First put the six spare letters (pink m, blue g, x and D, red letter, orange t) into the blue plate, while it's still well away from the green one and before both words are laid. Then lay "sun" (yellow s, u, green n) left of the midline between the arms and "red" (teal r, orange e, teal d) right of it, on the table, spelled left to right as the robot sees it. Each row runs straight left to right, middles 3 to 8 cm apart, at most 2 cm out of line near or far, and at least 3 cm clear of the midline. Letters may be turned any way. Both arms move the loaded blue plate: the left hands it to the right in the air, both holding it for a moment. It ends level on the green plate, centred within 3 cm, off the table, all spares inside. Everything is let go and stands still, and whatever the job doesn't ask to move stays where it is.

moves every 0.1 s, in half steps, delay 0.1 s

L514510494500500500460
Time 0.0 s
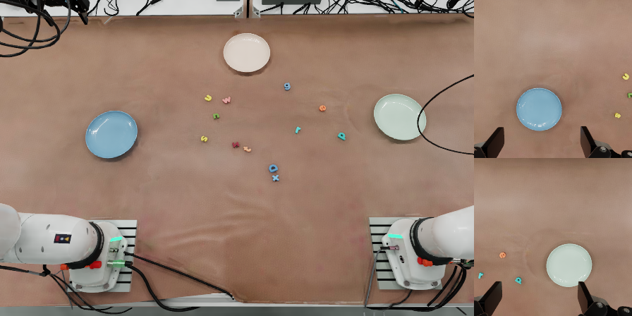C571 R632655412501600498600499496090e639592295 L385653400500600495600501504088e380589286

L528520487500500500460
L560542473500510500460
L585558464502520500470
L613576448504534498487
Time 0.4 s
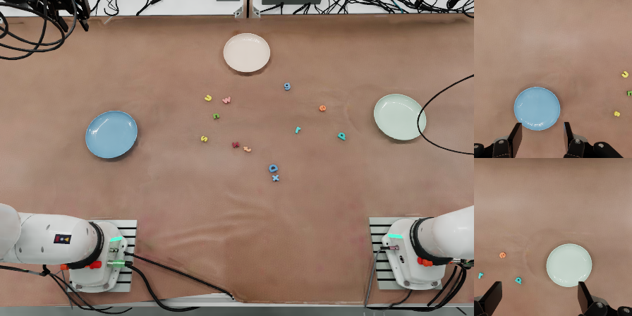C571 R632655412501600498600499496090e639592295 L389656399499600493600501501050e381589285

L627586432504546498493
L633590422504554498500
L632592418504558496500
L630592418506558496500
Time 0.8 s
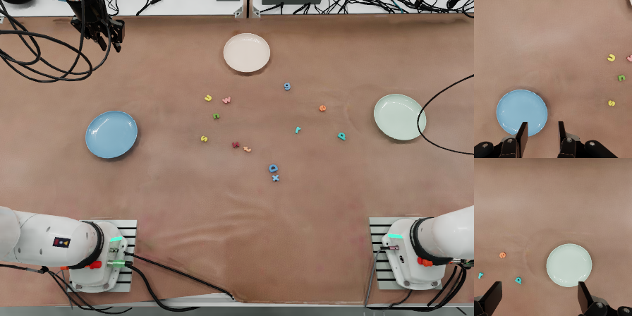C571 R632655412501600498600499496090e639592295 L412672391498600494597500477039e384588281

L625592420506558496500
L625592422504558496500
L627590424504558496500
L627590428504560496500
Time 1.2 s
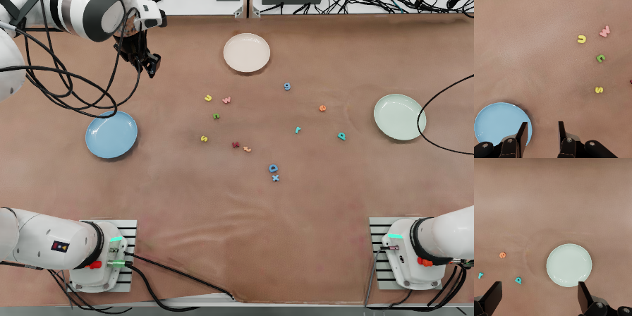C571 R632655412501600498600499496090e639592295 L431685382498600495588500453039e387587279

L629592432504560496500
L631596438502560496500
L631600442502560496500
L631602446502560498500
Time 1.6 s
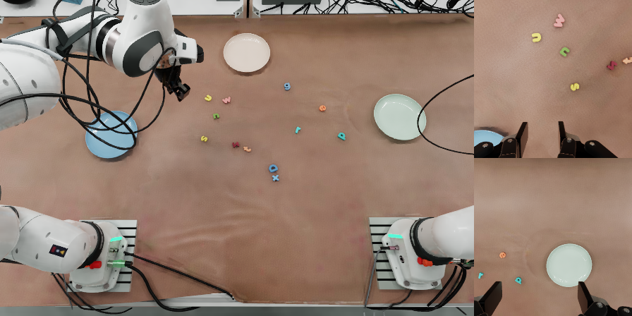C571 R632655412501600498600499496090e639592295 L454701369499600497569498427039e392589281

L631602448504560498500
L631602450504560500500
L633604450504560500500
L629606454504560500500
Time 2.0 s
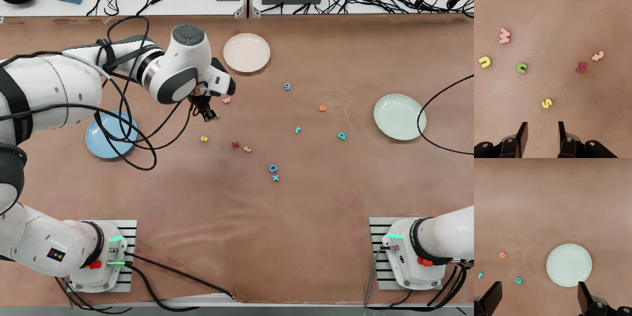C571 R632655412501600498600499496090e639592295 L474716359499600498545499411039e399592288

L631608460504560498500
L610606474502552498500
L592604484502542498500
L560586501500528498500
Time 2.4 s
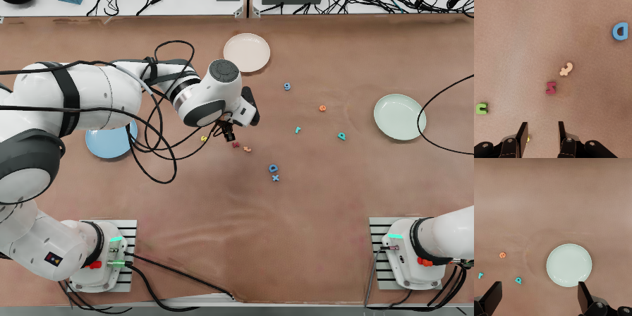C571 R632655412501600498600499496090e639592295 L489730351499600499524499403039e407598296

L536568511502516498500
L518536518502510498500
L510514520504508500500
L506498518504506500500
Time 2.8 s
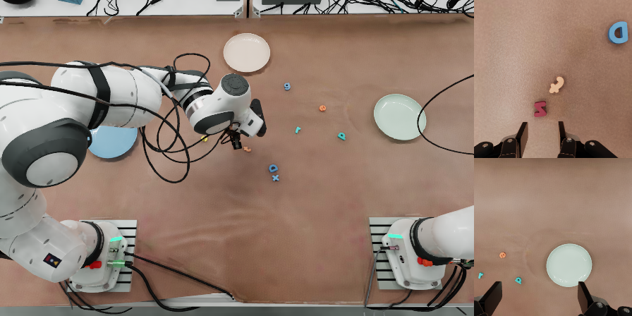C571 R632655412501600498600499496090e639592295 L494742350500600498517498401039e412604302

L506492516504506500500
L506494514504506500500
L504494512504506500500
L502496510
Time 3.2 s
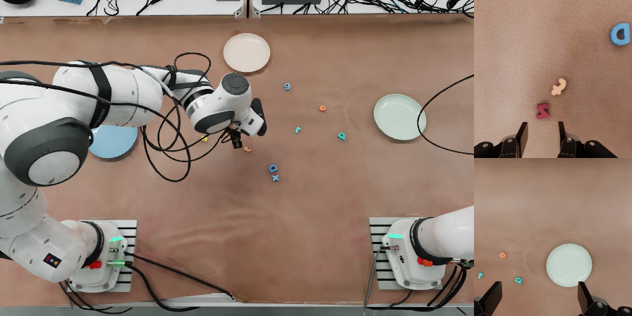C571 R632655412501600498600499496090e639592295 L495741351500600498516498401039e412604303

L500498508
hold
hold
hold
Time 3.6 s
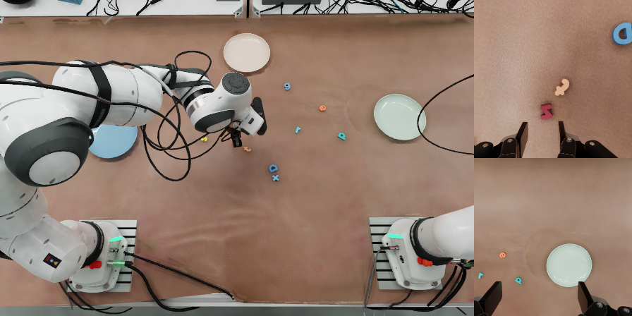C571 R632655412501600498600499496090e639592295 L495741352500600500514500401039e412605303

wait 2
L502516498
L504532498
L506550496
L508562496
L508562496
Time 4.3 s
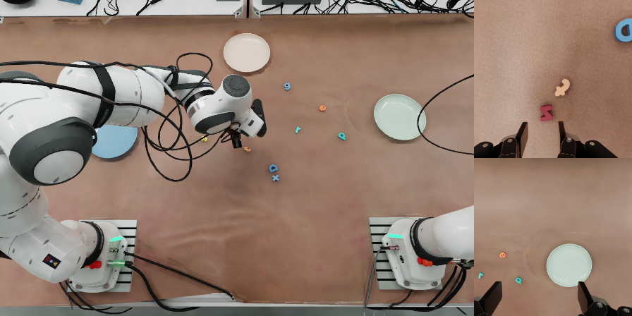C571 R632655412501600498600499496090e639592295 L494745352500600500512500401039e414606304

L508556498
L508542502
L508530502
L508522502502494500500
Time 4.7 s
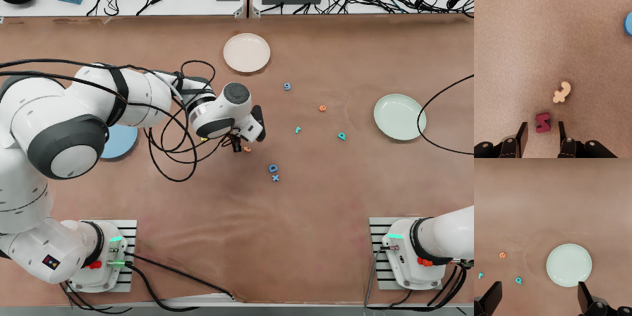C571 R632655412501600498600499496090e639592295 L494752351499600499512499401039e416610307

L508516502502494500500
L506512500500494500500
L506508500500494498500
L506506500500494498500
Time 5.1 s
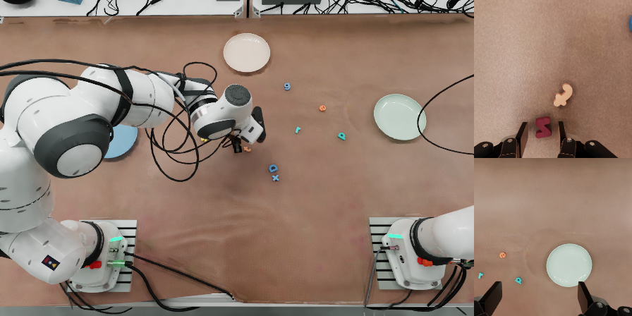C571 R632655412501600498600499496090e639592295 L495754352499600499512500401039e417611308

L504504500500494498500
L504504500500494498500
L504504500500494498500
L504504500
L502504500
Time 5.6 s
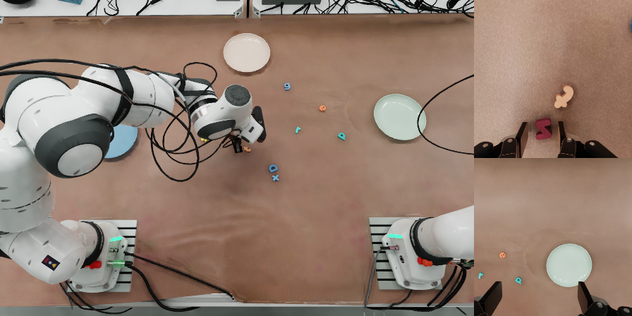C571 R632655412501600498600499496090e639592295 L495754352500600500514500401039e417611308

hold
hold
hold
hold
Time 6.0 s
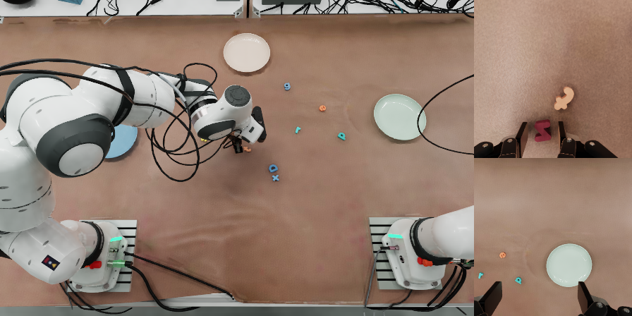C571 R632655412501600498600499496090e639592295 L495755352500600500515500401039e418611308

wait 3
L500498500500500500460
L500498498500500500460
L500498498500500500462
L500500498500500500479
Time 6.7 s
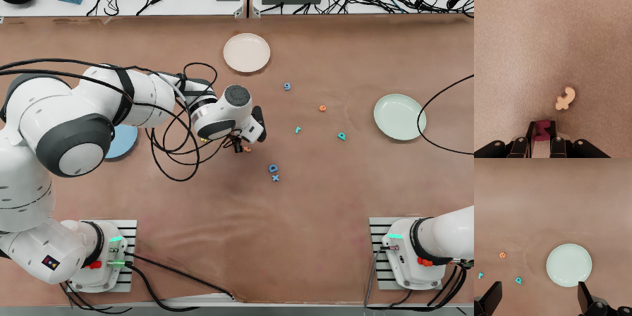C571 R632655412501600498600499496090e639592295 L495755352500600500514500401020e417611308

L500500498500500500481
L500500498500500500481
L500500498500500500481
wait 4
L498480500
L498462498
L484424500
L470388501500496502490
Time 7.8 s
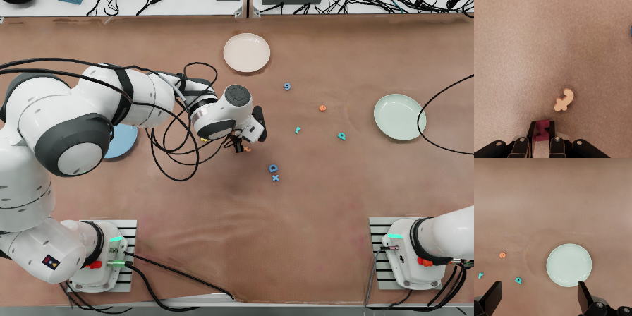C571 R632655412501600498600499496090e639592295 L496753352501600500515500401019e416609307

L418374501500494502490
L372372496498492502490
L326404487496492502490
L298432482496492502490
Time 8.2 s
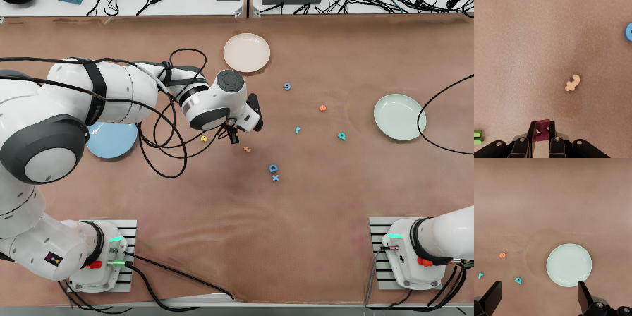C571 R632655412501600498600499496090e639592295 L486737356500600501519501402019e407601301

L288460480496492502490
L294476478498492500490
L300484480498492496490
L304486484500492496490
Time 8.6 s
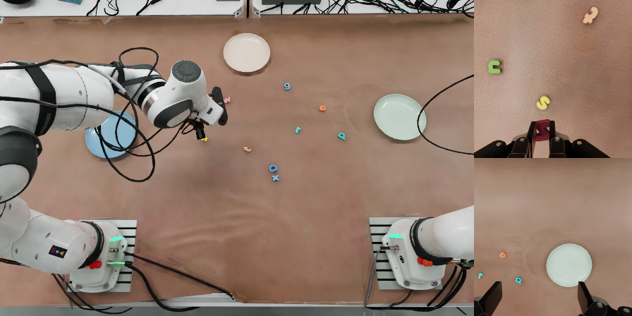C571 R632655412501600498600499496090e639592295 L456734356498600499523500403019e396592290

L306484488500492496490
L308482491502492496490
L312482491502492494490
L316482491502490494490
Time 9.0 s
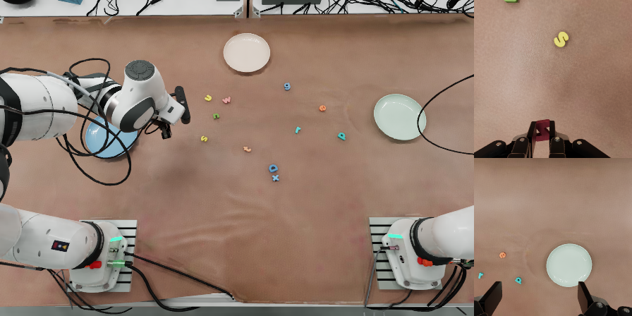C571 R632655412501600498600499496090e639592295 L431734357497600499527499404019e390589282

L318482493502490494490
L320482493504490494490
L322486495504492492490
L324492495504492492490
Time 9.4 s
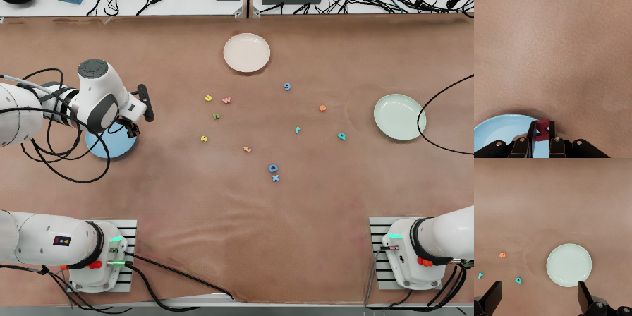C571 R632655412501600498600499496090e639592295 L402734358497600498532499405019e384587276

L330512495504492494490
L336530497504492494490
L372560496502494496490
L402586498
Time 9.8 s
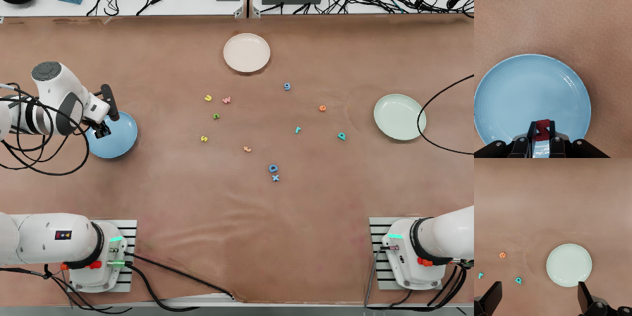C571 R632655412501600498600499496090e639592295 L373736359499600500538500407019e379587278

L446592499
L474588502
L490566504
L492546508
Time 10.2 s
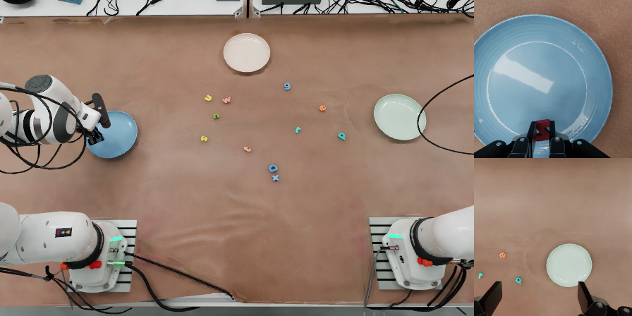C571 R632655412501600498600499496090e639592295 L367748357500600499539499408019e376589288

L492522510
L492508510
L492498510
L492494508
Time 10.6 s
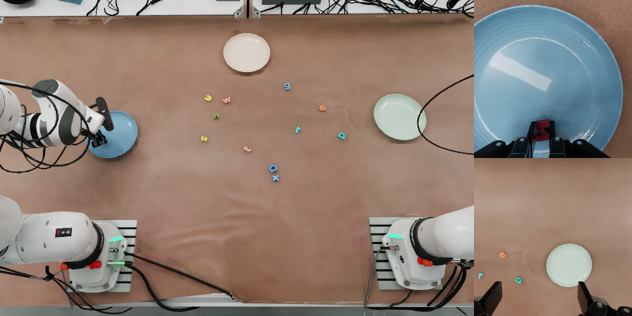C571 R632655412501600498600499496089e639592295 L367753357500600498539499408019e376592294

L492494508
L492496506
L492496504
L494496502
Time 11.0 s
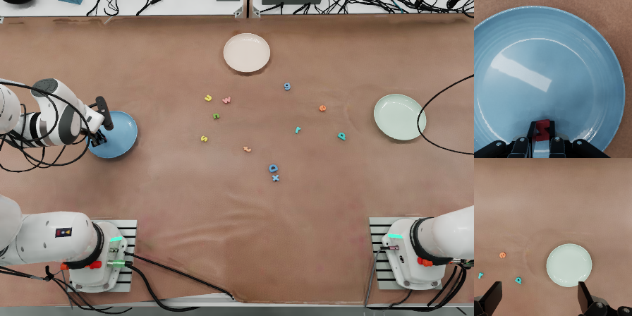C571 R632655412501600498600499496089e639592295 L367752358500600499538499408019e376592294

hold
hold
L504498500
L504498500
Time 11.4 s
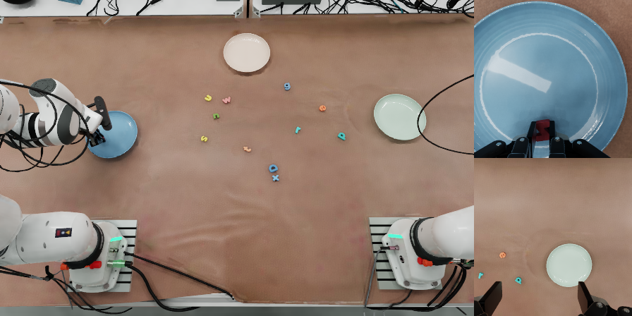C571 R632655412501600498600499496089e639592295 L366752358500600499537499407019e376592294

hold
hold
hold
hold
L502498500502496500514
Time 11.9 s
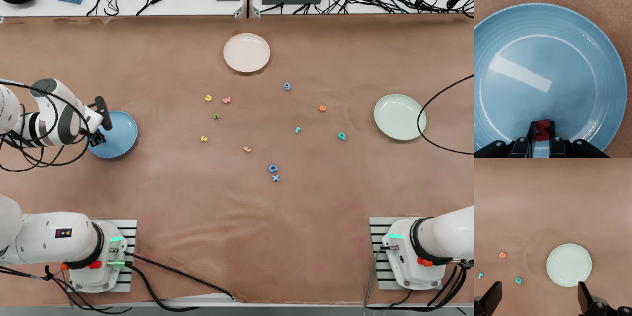C571 R632655412501600498600499496089e639592295 L366752358500600499537499407019e376592294

L502498500502498500510
L502498500500498500510
L502500496
L502500496
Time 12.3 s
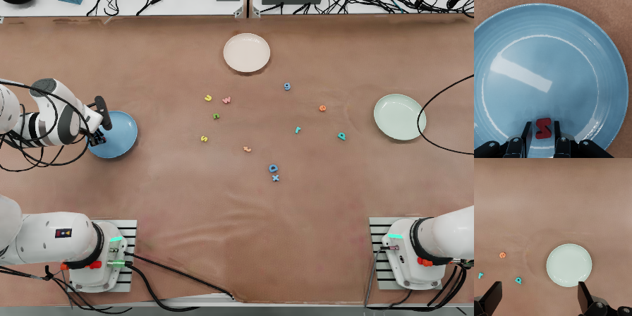C571 R632655412501600498600499496089e639592295 L366752359500600500537500407029e376592294

L502500496
L502500496
L502500496
hold
